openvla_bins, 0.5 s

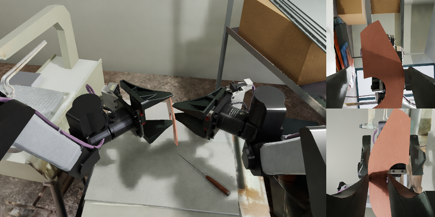R 37 3 663, -83 -38 42, 1 74 68, 28. L 8 1 701, 79 -45 42, -5 -73 -68, 86. Camera 666, 0 -71 -70

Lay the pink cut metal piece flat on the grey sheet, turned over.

127 128 127 129 129 129 52 128 128 129 128 128 128 255
